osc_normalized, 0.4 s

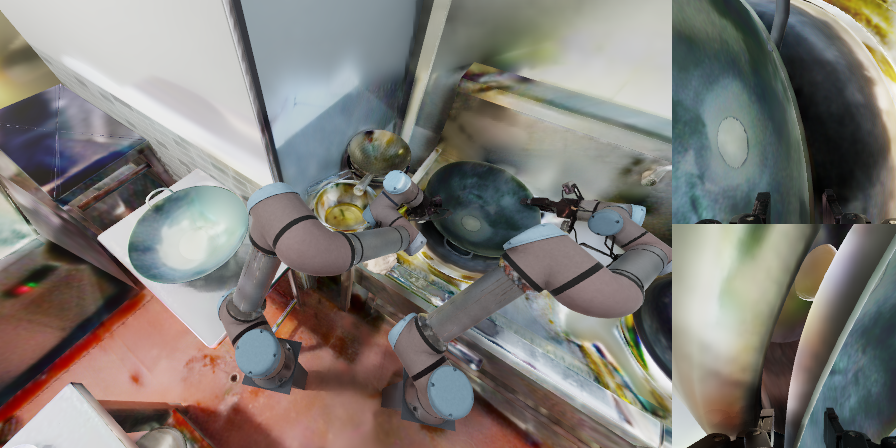R 727 -608 168, 53 65 -55, -27 74 62, 38. L 605 -231 169, 28 -58 -76, -21 74 -64, 38. Camera -82 24 1027, 55 10 -83, 18 -98 0

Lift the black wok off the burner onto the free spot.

[0.001, 0.013, -0.017, 0.000, 0.000, 0.000, 0.13, 0.004, -0.011, -0.021, 0.000, 0.000, 0.000, 0.12]
